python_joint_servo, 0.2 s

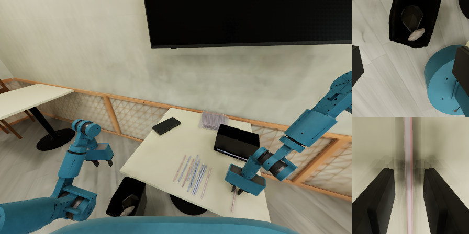R joints 7 71 111 116 52 -29 -34, 340 -307 20, 0 0 -100, -50 -86 -1, 22. L joints -118 -87 106 -109 -13 133 -23, 466 424 52, 1 0 -100, 2 -100 0, 72. Torso joints 174. Base. Camera 57 0 684, 82 1 -58, 1 -100 0
right.servo_j([0.126, 1.247, 1.934, 2.025, 0.915, -0.507, -0.598])
right.gripper.move(0.022)
left.servo_j([-2.055, -1.521, 1.843, -1.897, -0.232, 2.329, -0.405])
left.gripper.move(0.072)
torso.move(0.174)
base.move(0.000, 0.000, 0.000)

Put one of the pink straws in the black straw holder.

right.servo_j([0.124, 1.256, 1.919, 2.020, 0.905, -0.490, -0.580])
base.move(0.000, 0.000, 0.001)
